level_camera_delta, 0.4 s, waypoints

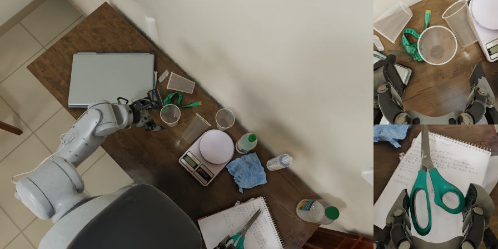R 182 1166 -172, 63 51 59, 69 0 -73, 86. L -104 1099 305, 66 70 25, 35 0 -94, 105. Camera 1251, 0 97 24, 100 0 0

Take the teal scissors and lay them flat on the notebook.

R500522500501499501489 L519520507500500500501
